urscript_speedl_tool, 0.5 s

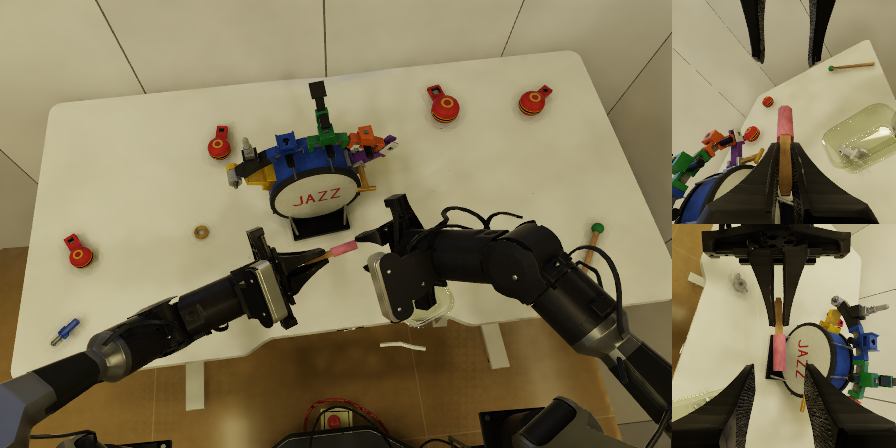R 42 603 246, -63 71 32, -30 -60 74, 36. L -30 652 256, 85 18 49, 31 58 -75, 7. Camera 868, 0 90 43, 100 1 0

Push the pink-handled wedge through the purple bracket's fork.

speedl(in_tool([-0.003, 0.001, 0.021, 0.00, 0.00, 0.01]), a=5) # right
rq_move(145) # right
speedl(in_tool([0.000, 0.000, 0.000, 0.00, 0.00, 0.00]), a=5) # left
rq_move(255) # left
